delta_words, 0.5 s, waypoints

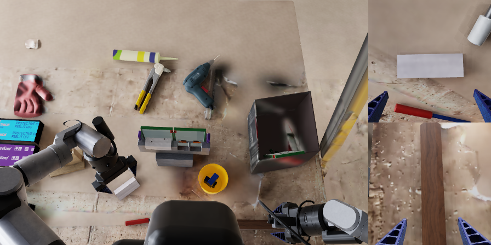R 287 1099 115, -54 84 2, 2 -1 100, 60. L -243 1110 263, 17 96 -21, 78 0 62, 102. Camera 1173, -1 91 41, 100 1 0

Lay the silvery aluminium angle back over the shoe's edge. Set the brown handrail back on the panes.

R left 16 down 41 away 3 tipaway 0 open 1 L right 4 down 32 near 8 tipaway 0 open 2
